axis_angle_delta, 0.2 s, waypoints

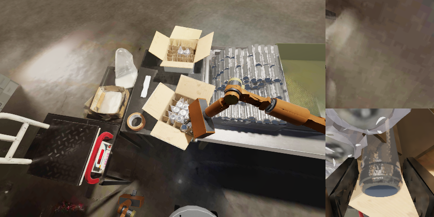R 702 117 123, -11 48 -87, -97 -22 0, 32. L 295 458 -410, 11 -1 -99, 1 -100 2, 84. Camera 485 131 801, 41 16 -90, 12 -99 -12

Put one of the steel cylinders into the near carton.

right position: 0.0 0.0 -0.1; rotation: -0.95 0.20 0.26 0.1; gripper: 4.7
left position: 0.0 0.0 0.0; gripper: 8.4
